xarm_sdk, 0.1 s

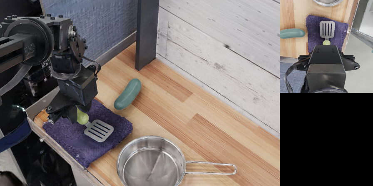R 266 176 53, 1 -1 -100, -99 -15 0, 19. Camera 87 -124 528, 45 42 -79, 69 -73 0
arm.set_servo_cartesian([266.0, 176.5, 53.1, -179.8, -0.7, -81.2])
arm.set_gripper_position(311)

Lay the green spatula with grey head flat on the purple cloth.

arm.set_servo_cartesian([266.3, 177.9, 53.1, -180.1, -0.7, -81.1])
arm.set_gripper_position(0)
